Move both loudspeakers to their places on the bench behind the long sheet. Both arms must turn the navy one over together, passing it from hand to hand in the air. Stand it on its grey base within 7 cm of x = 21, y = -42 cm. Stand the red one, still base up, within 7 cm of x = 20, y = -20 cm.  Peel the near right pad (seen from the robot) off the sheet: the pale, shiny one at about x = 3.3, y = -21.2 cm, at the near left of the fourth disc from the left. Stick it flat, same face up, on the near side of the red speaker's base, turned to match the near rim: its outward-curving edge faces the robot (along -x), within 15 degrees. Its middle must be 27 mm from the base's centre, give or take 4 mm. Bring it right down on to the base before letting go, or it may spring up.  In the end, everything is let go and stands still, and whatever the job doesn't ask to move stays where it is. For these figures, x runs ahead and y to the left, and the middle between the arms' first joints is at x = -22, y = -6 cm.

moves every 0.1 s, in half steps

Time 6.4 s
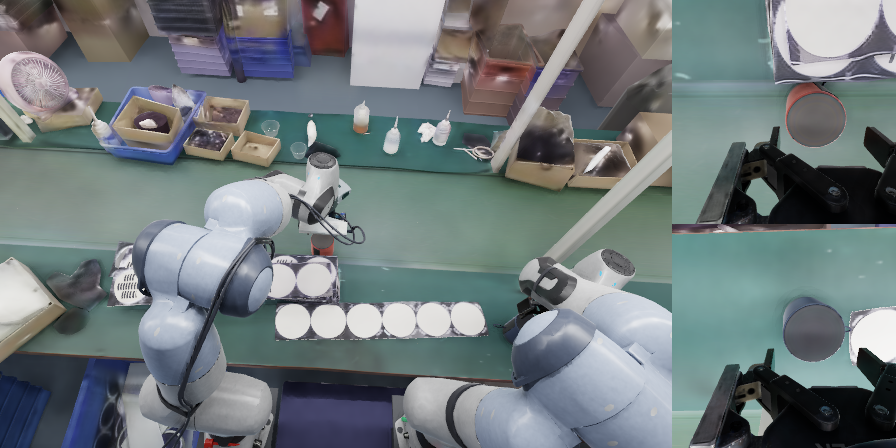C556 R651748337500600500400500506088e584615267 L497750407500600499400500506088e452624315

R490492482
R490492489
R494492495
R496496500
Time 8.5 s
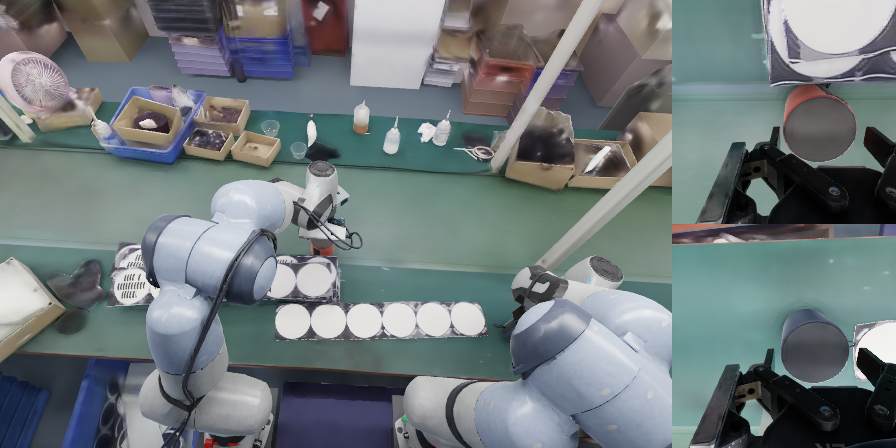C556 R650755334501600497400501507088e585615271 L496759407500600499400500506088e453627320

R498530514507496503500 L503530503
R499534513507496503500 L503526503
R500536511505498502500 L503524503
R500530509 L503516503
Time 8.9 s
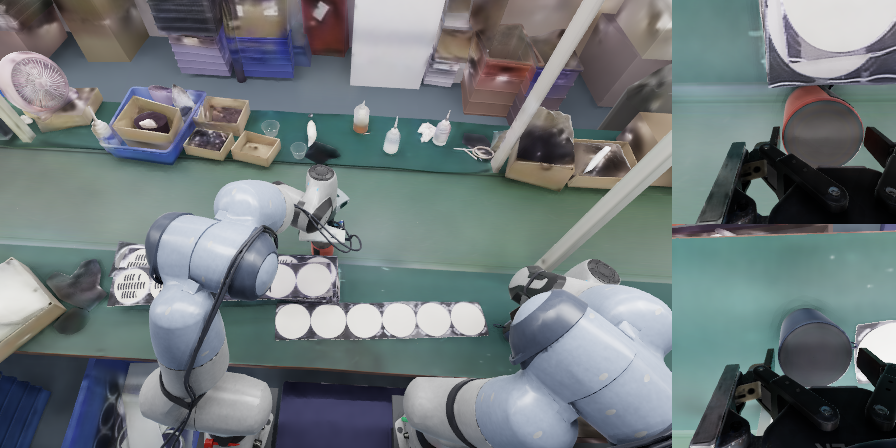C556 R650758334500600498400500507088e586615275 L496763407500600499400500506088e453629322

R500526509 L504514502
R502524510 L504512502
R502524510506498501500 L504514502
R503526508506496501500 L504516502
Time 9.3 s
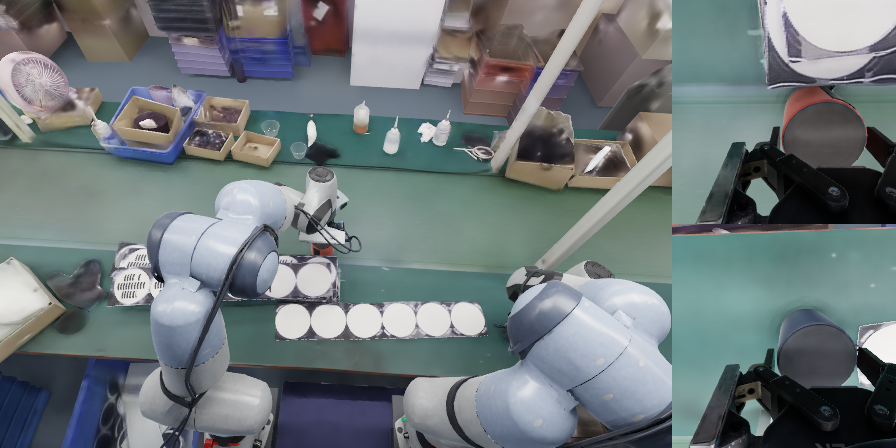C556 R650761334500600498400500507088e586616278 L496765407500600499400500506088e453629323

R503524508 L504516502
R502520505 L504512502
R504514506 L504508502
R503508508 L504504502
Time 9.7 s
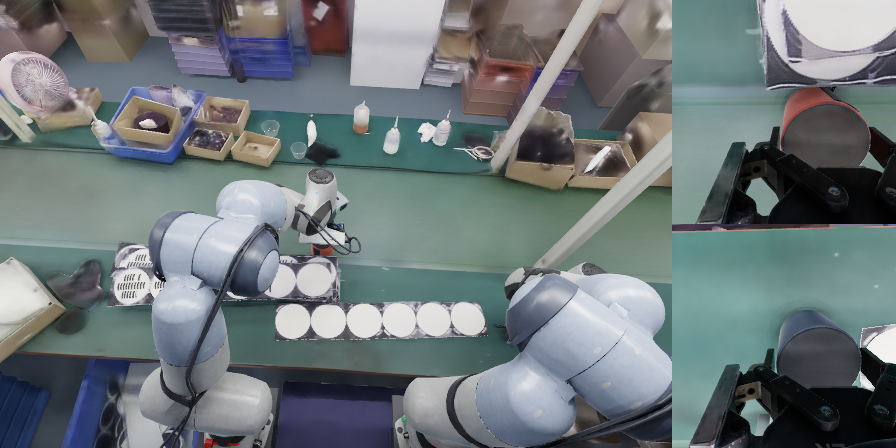C556 R650763334500600497400500506088e587616281 L496766407500600499400501506088e453630324

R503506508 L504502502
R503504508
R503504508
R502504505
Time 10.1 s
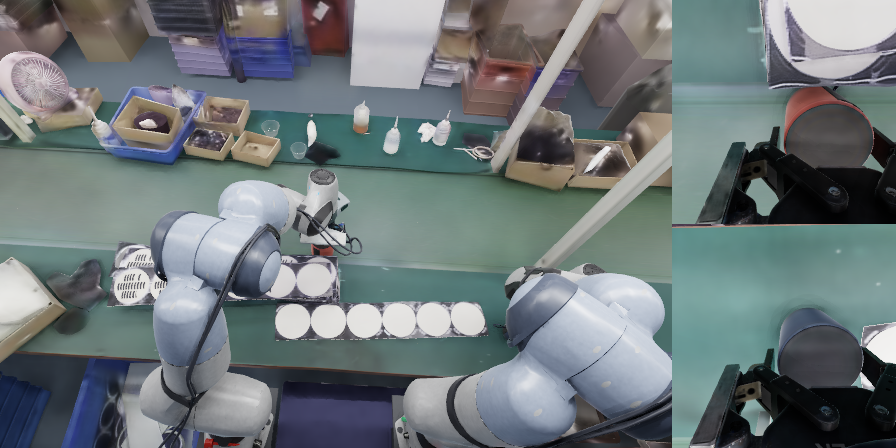C556 R650763335500600499400500505088e587616281 L497766408500600500400500506088e454630324

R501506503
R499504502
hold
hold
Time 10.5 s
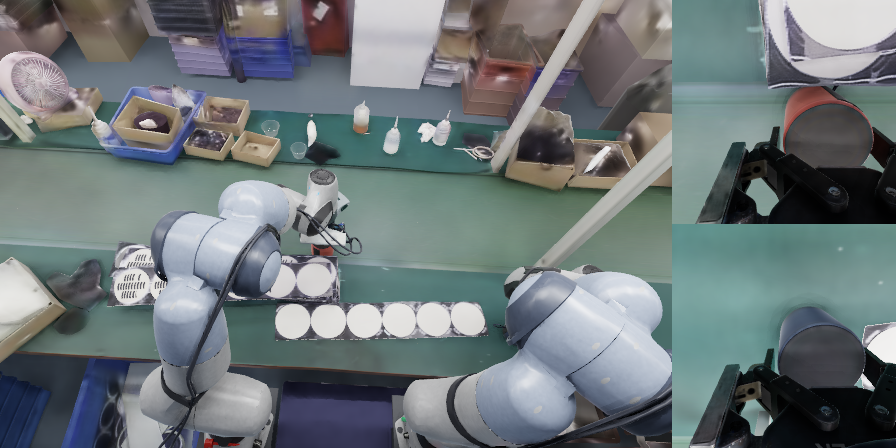C556 R650764335500600500400500505088e587616282 L497766408500600500400500505088e454630324

hold
hold
hold
R500498500500502500460 L500500500500500500460
R500498500500502500460 L500500500500500500460
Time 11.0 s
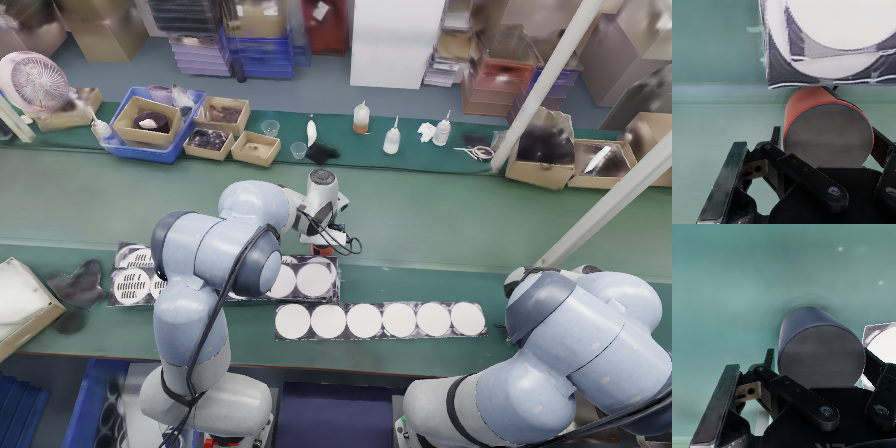C556 R650764335500600500400500505084e587616282 L497766408500600500400500506083e454630324

R500498500500502500460 L500500500500500500460
R500498500500502500460 L500500500500500500460
R500498500500502500460 L500500500500500500460
R500498500500502500460 L500500500500500500460
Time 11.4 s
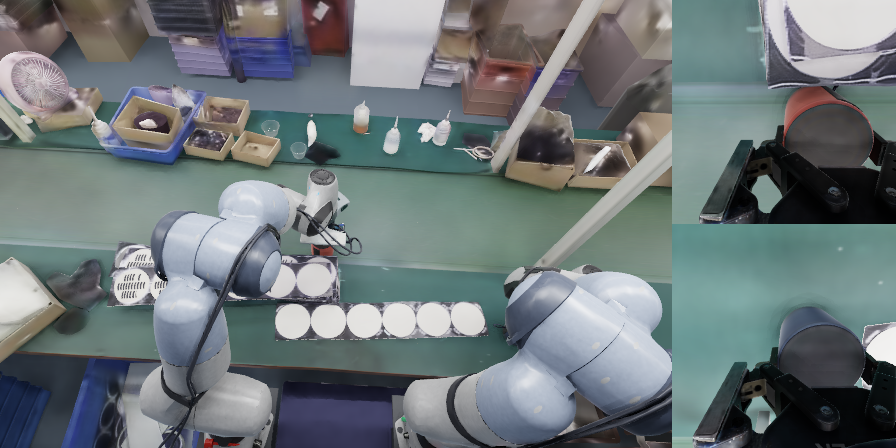C556 R650764335500600500400500505080e587616282 L497766408500600500400500506079e454630324

hold
hold
hold
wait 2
L500498500
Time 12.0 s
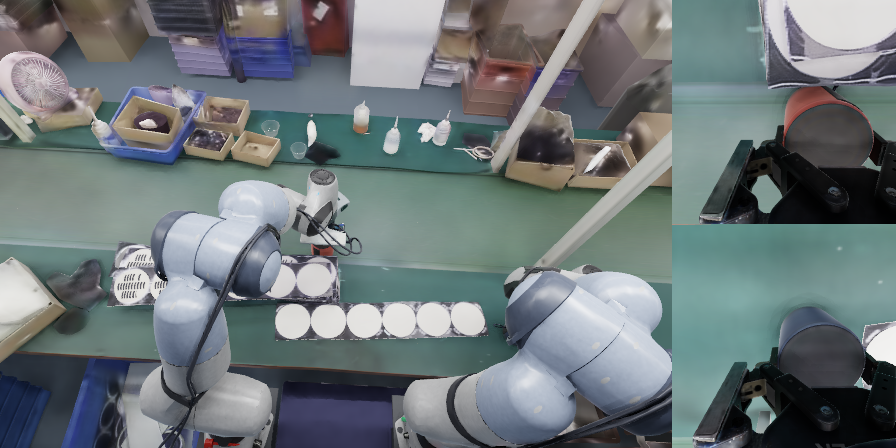C556 R650764335500600500400500506080e587616282 L497766408500600500400500506079e454630324

R500478500 L500476500
R500458500 L500452500
R500422500 L500410500
R499388502 L500370500
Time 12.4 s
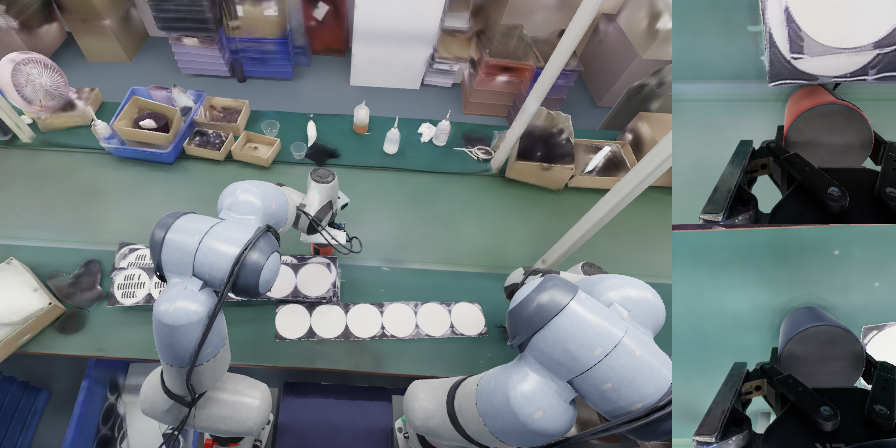C556 R650763335500600498400500507080e587616281 L497765408500600500400500506079e454629323

R494356508 L517338486
R486338511506498501490 L535324472
R459344523507498499490 L573358445
R435360532505496498490 L606400427
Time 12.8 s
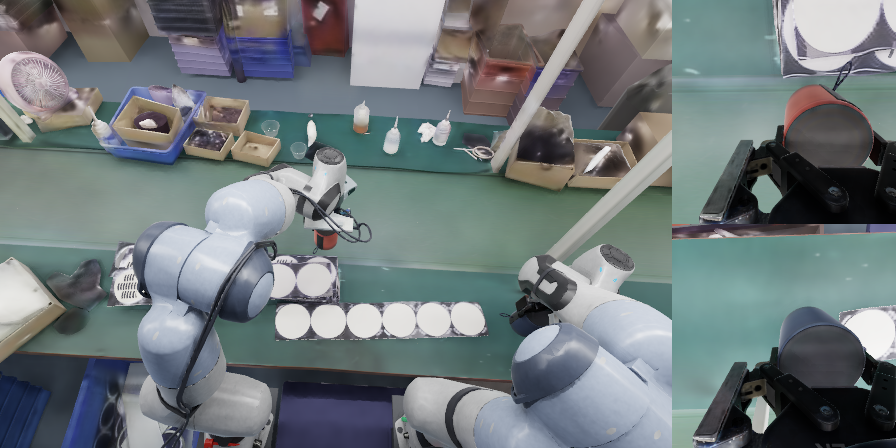C556 R648745337498600499400498507080e583615263 L500745408498600502400498506079e453623313

R409390542 L630444412495500496490
R395416547 L641474406494498495490
R391436547498498495490 L642488404494498495490
R388448548 L636488408493498497490
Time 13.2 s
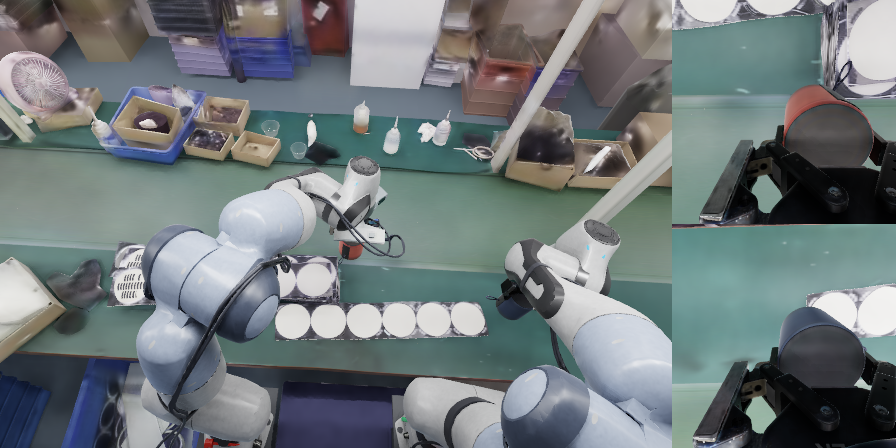C556 R632731346499600500400499507080e578616252 L523739394499600502400499506079e457621308

R398456541 L634494413495498498490
R408458538 L634496418
R424462527 L617524436
R438466520 L600550453
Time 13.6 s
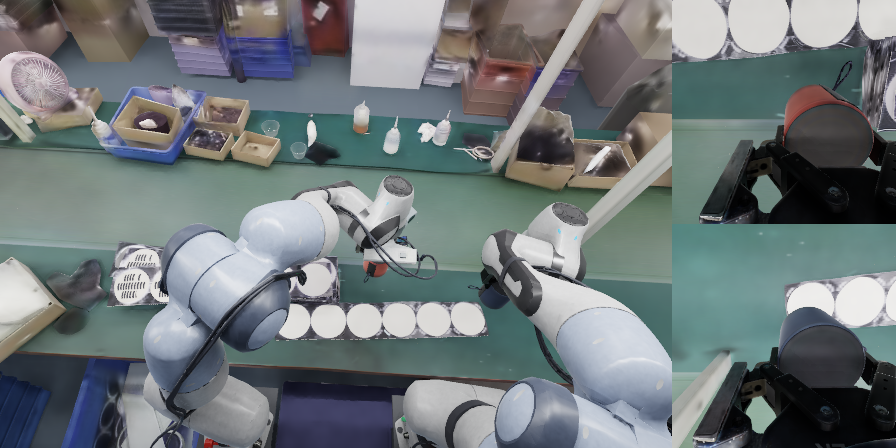C556 R621728352501600498400501506080e576616251 L539741381500600501400500505079e462622307

R458470510 L565572479
R472474503 L538582498
R480476500 L519570511
R483478499 L510552516
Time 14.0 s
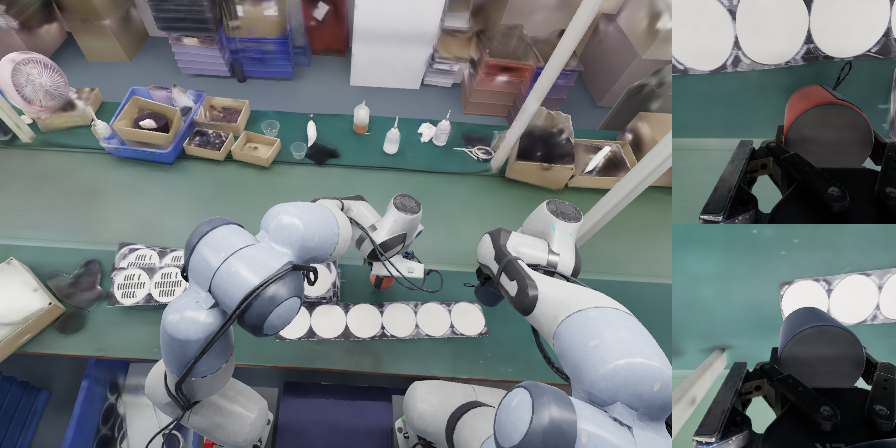C556 R618727353501600499400501506080e576616250 L546755377499600499400499505079e467627314

R483478499 L509532515
R485480500 L511520514
R488484501 L513510510
R495492502 L513506510
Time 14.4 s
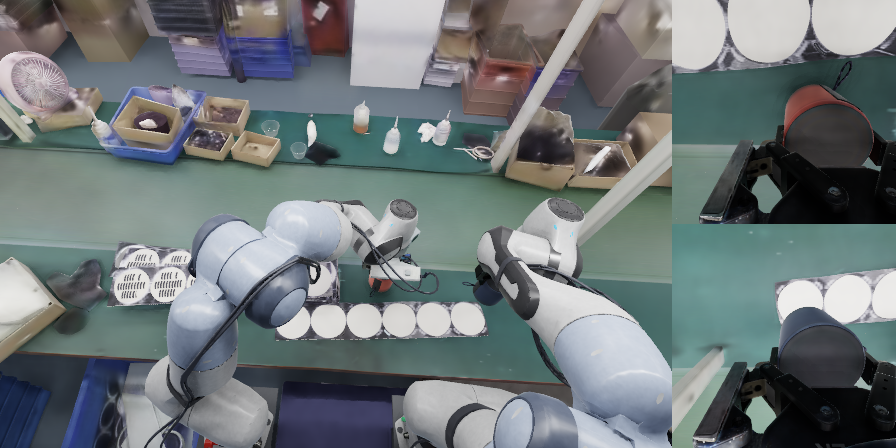C556 R616724353500600500400500506080e576617248 L546761377500600499400500505079e468630317

L514504508
R502504501 L511504509
R502506501 L511504509
R502506501 L511506509
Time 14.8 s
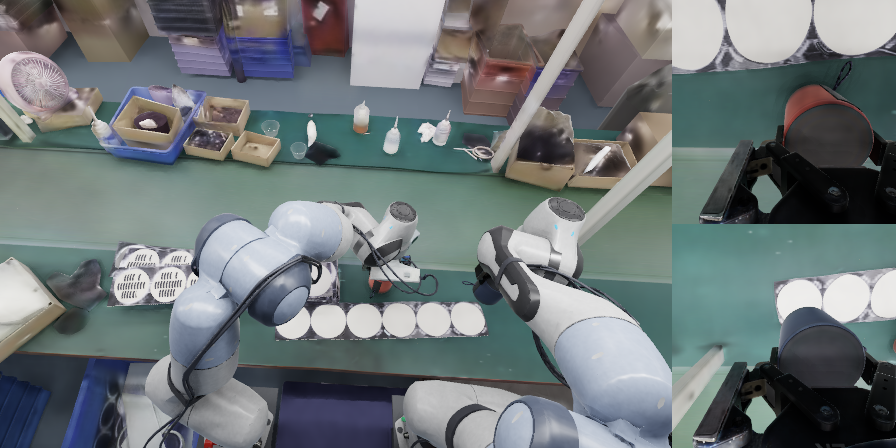C556 R616724353500600500400500506080e576617247 L546763377500600499400500505079e469630318

R502506501 L511506509
R502506501 L511506509
R502506501 L511502509
R502506501 L511502509
R502504501 L511502509
R504504502 L511502509
R503504503 L511502509
R503504503 L511502509
R503502503 L511502509
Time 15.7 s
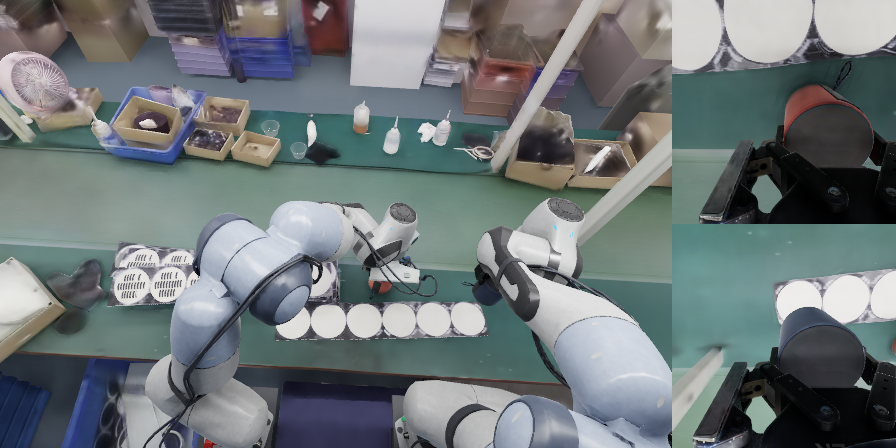C556 R616724353500600500400500506080e576617247 L546764377500600499400500505080e469631318

R503502503 L511502509
R503500503 L511502509
R503498503 L511502509
R503498503 L511502509
R503498503 L511502509
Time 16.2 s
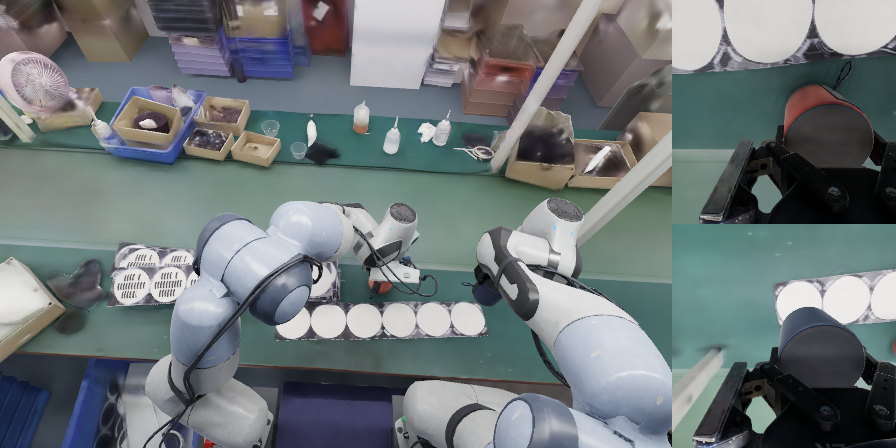C556 R616725353500600499400500506080e576617248 L546764377500600499400500505080e469631318

R503498503 L511502509
R503498503 L511502509
L511502509
L511502509
L511502509
R491498505499500506490 L506500505501500498514
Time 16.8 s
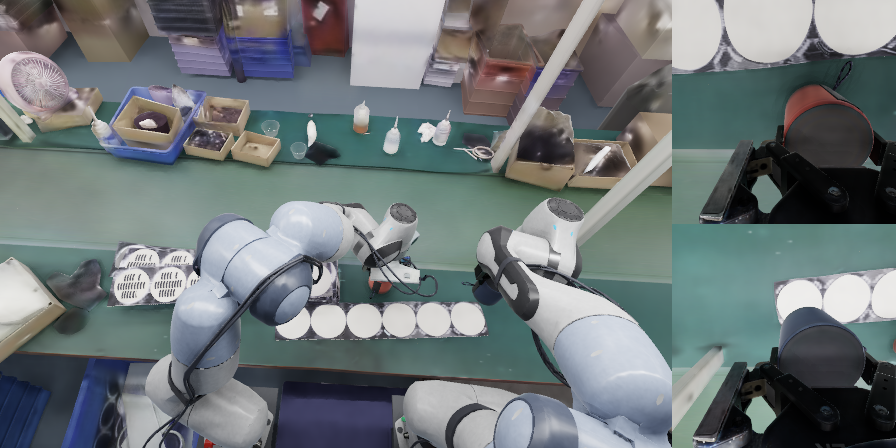C556 R616724353500600500400500506080e576617248 L546764377499600500400499505080e469631318

R479498508501500512490 L501500503501500498509
R463496514500498520490 L501500503501500498509
R451494515501496527490 L502498501500500500505
R442492517500494533490 L499478497
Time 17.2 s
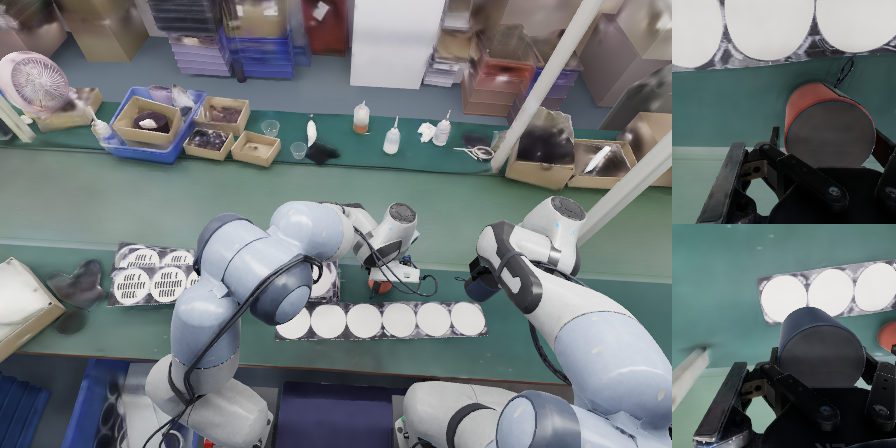C556 R610724356490600502401490508080e577617249 L546764378500600500400500505088e469631318

R437492518500494535490 L499456497
R433492518501494538490 L499430497
R428490518500494539490 L496406494
R427490520501492542490 L484392491496502489500
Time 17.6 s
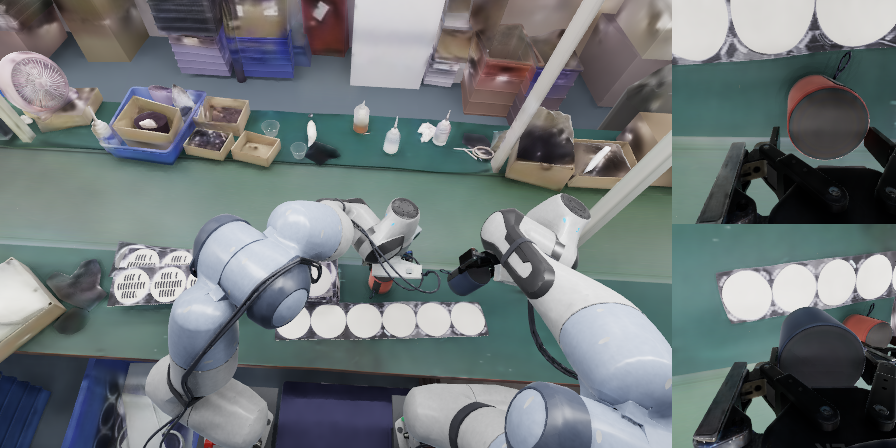C556 R599723359472596503404472508080e580616252 L547758380501600502400501505088e468629316

R427490520501492542490 L474388486493502477500
R427490522501492542490 L451406487492502464500
R427490522501494542490 L430428486494502455500
R427490522503494543490 L418446487496502450500
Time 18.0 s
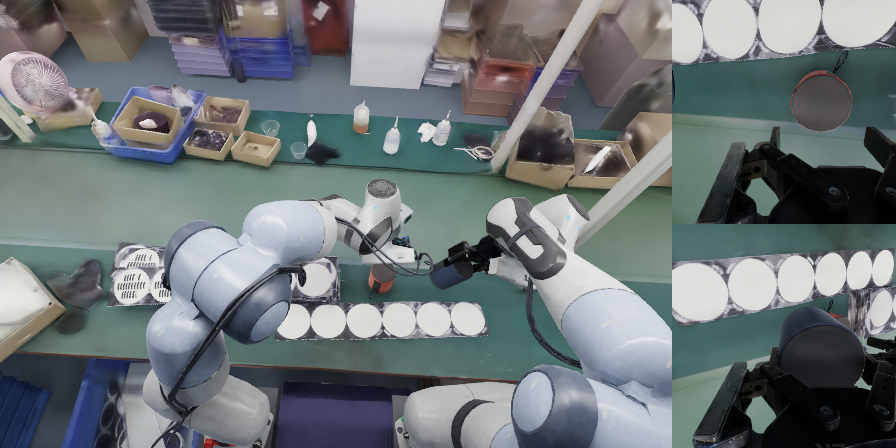C556 R587722364452588504413452507080e583616257 L545744381520598498402520504088e461623308

R427490522503494543490 L417456484499502449500
R427488520503494543490 L420458483501502450500
R427488520503494541490 L428454485503502451500
R427488520503494541490 L434452486503500451500
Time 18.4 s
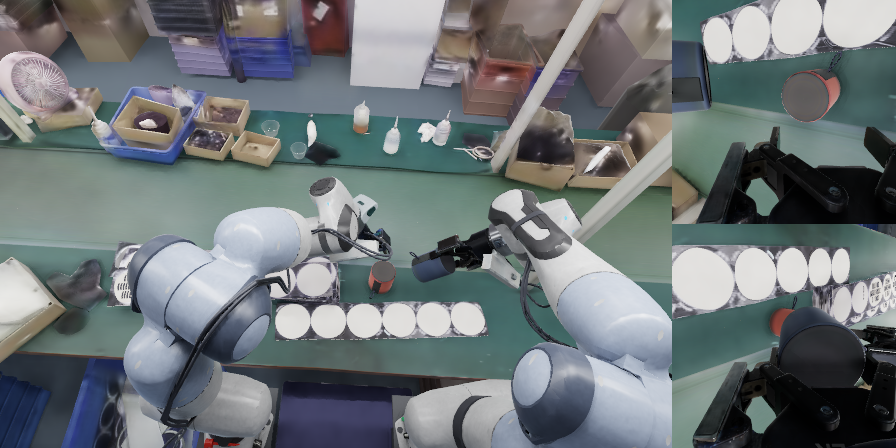C556 R576720368435576505425435507080e584615263 L534739382546589496411546503088e454618300

R425488521505494542490 L436448486502500448500
R425488521504494544490 L439446485500502447500
R427488520504494544490 L440444488499502445500
R429488521504494544490 L443442490500502443500
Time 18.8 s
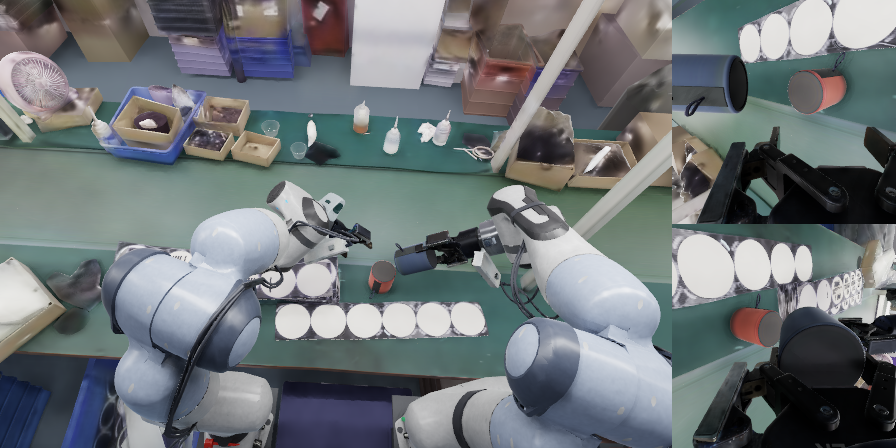C556 R564719371420560505440420505080e584615272 L525734383567574495426567502088e451617296

R428488522505496542490 L447440491500502441500
R428488522505496542490 L450440495502500442500
R428488522505496542490 L451438496503500440500
R429486521505496542490 L452438498503498440500
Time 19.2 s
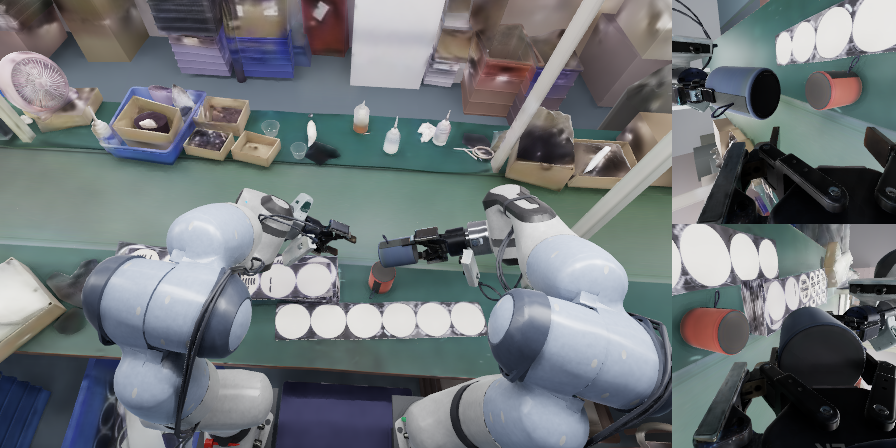C556 R552717375409542506458409504080e581616283 L516728382585553493447585501088e446616297

R431486521505496542490 L453438501504498438500
R433488522505496542490 L455442508502496437500
R435488521505498542490 L455444512503496435500
R441490519506498540490 L460448515504496438500
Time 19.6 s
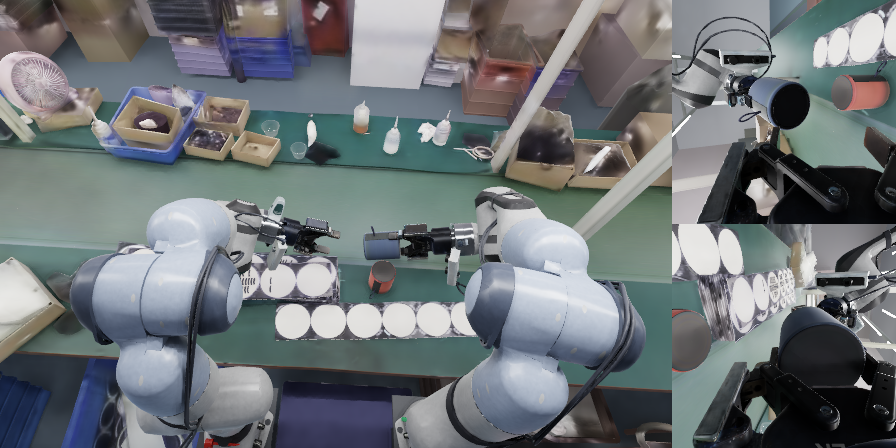C556 R541716379403522506478403503080e577618295 L508721381596528492472596498088e442618302

R443490518506498536490 L467450520504494438500
R450488514506498531490 L492454523505494450500
R455486512505498528490 L514458526506494459500
R465484508506498525490 L538466524507496470500
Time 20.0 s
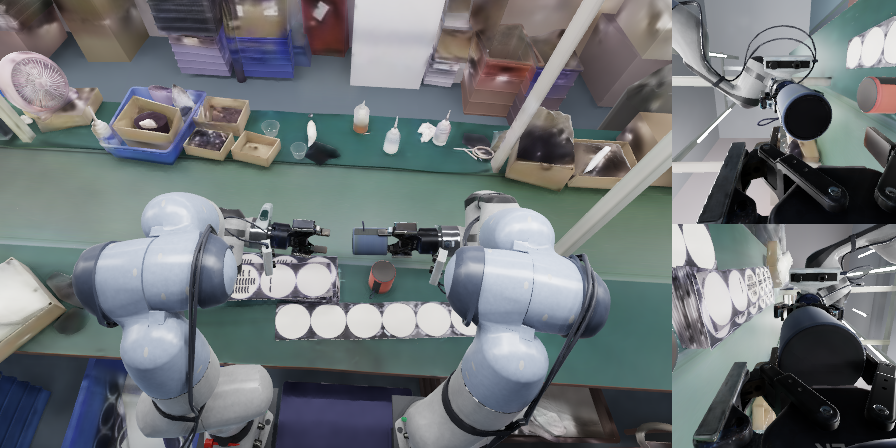C556 R533716382400508505492400503080e573622305 L505718381599507492493600496088e438621310

R474484504506500520490 L550468520509496480500
R487484501506500516490 L543472517508496486500
R497484497506500511490 L531472514509496489500
R502482495505502509490 L517476516509494491500
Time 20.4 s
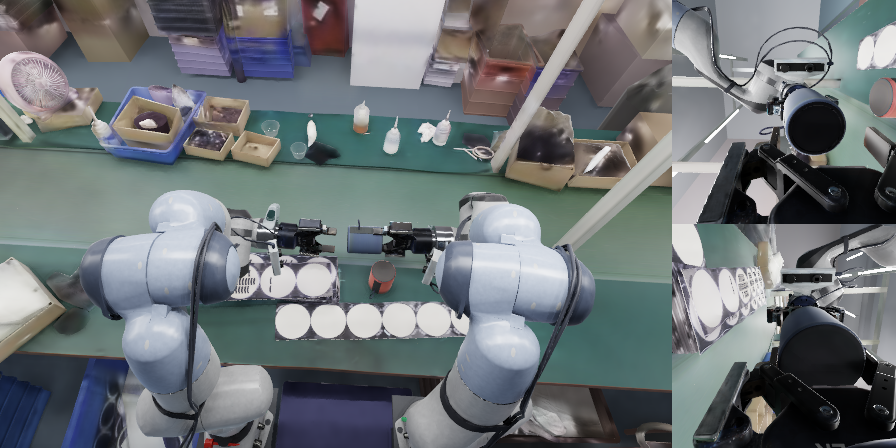C556 R530717383400503505497400502080e571624309 L510717381600503491497600496088e439622312

R504482495506502507490 L510478518510494492500
R505480494506502507490 L507478519510494492500
R505482494506502507490 L508478517508494493500
R505484494504502506490 L508482512507494494500
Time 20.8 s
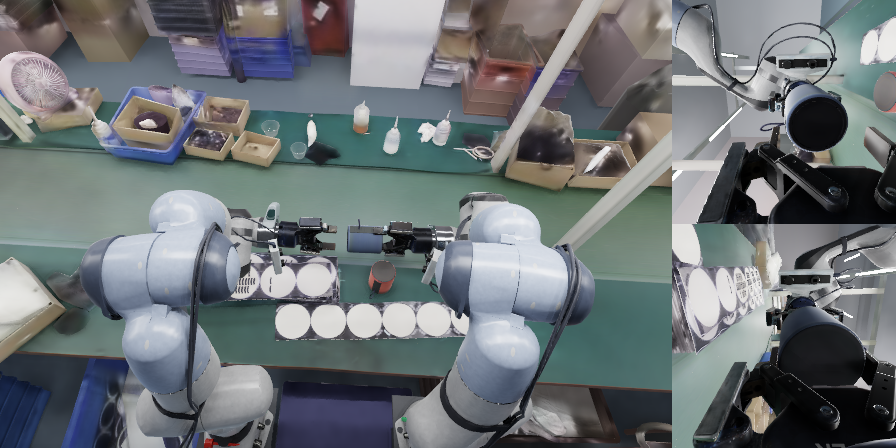C556 R530715383400502505498400501080e571624309 L510716383600502494498600498088e439622312

R505488494 L506486507504496495500
R504492495 L502490501
R501494494 L499494497
R498496495 L499496497
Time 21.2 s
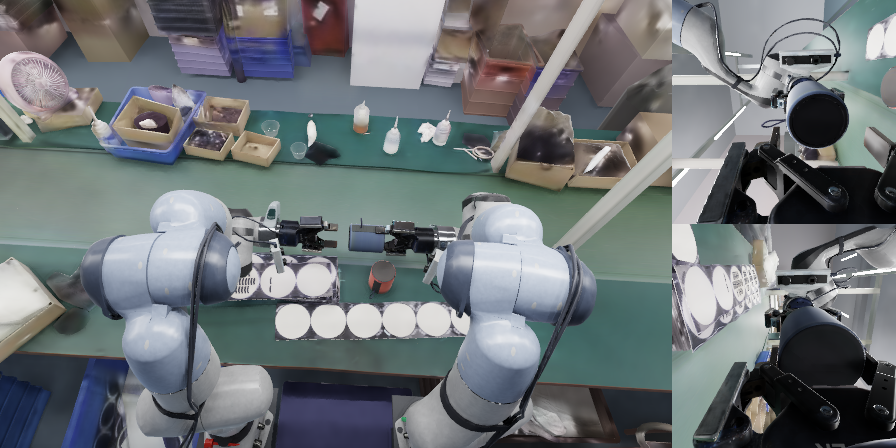C556 R531715384400500505500400500080e571624309 L511714384600500495500600500088e439622312

R496498494 L497498497
R496496494 L497498497
R498496495 L497498497
R499496497 L497498497
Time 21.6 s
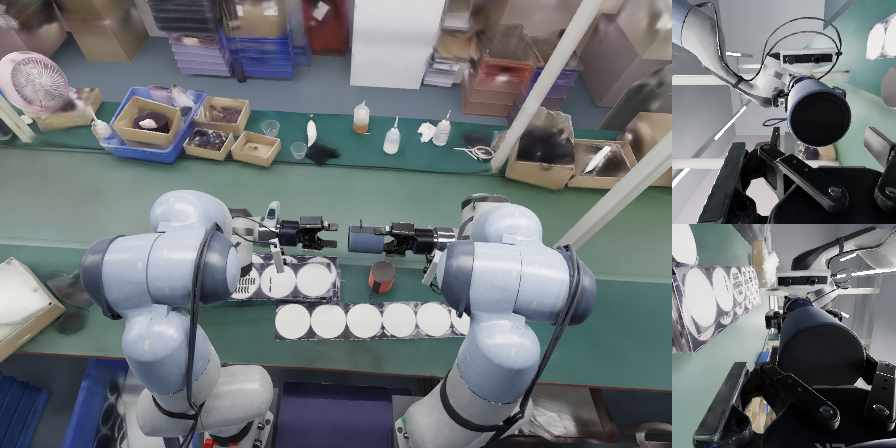C556 R531715383400500505500400500080e571624309 L511714384600500495500600500088e439622312

R499494497 L497498497
R500494500 L497498497
R500494500 L497498497
hold
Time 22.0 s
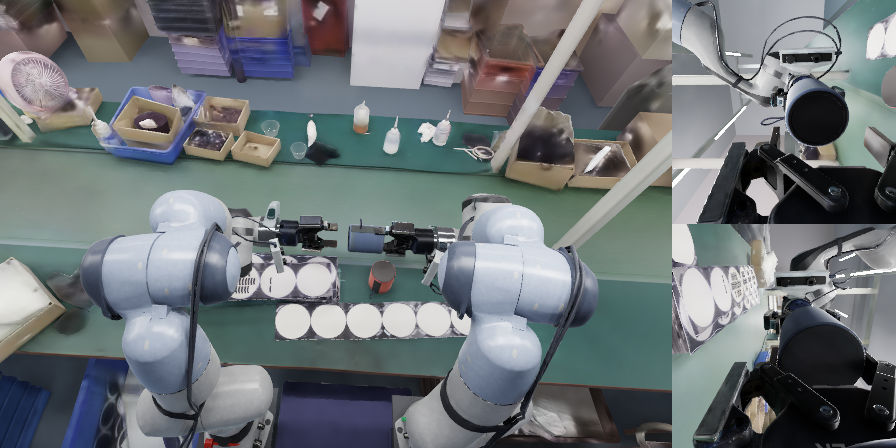C556 R530714383400500505500400500080e572623308 L511714384600500495500600500088e439622312

hold
hold
R500506500
R499506502
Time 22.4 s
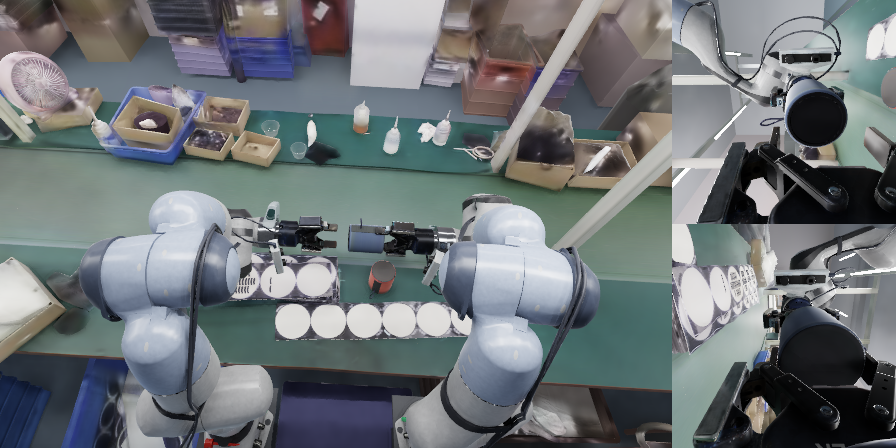C556 R531714383400500506500400500080e572623308 L511714384600500495500600500088e439621311

hold
hold
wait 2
L515502500
L529504500
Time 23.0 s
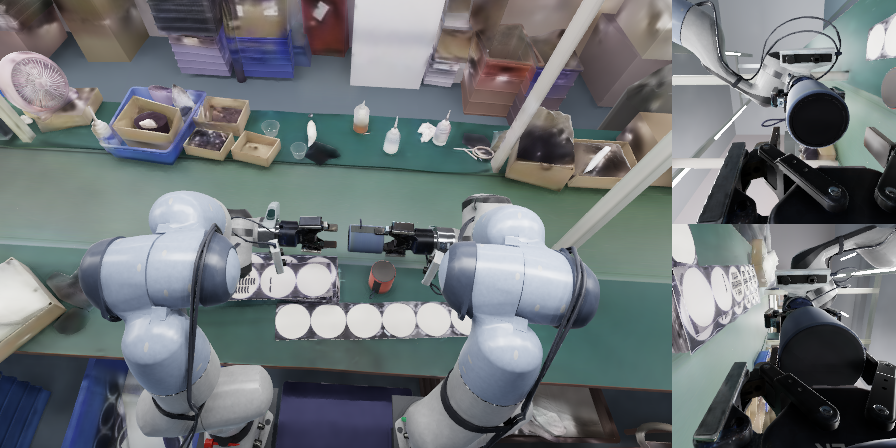C556 R530714383400500506500400500080e572623308 L511714383600500495500600500088e439621311

L533504500
L533506500
L530510501
L528512502
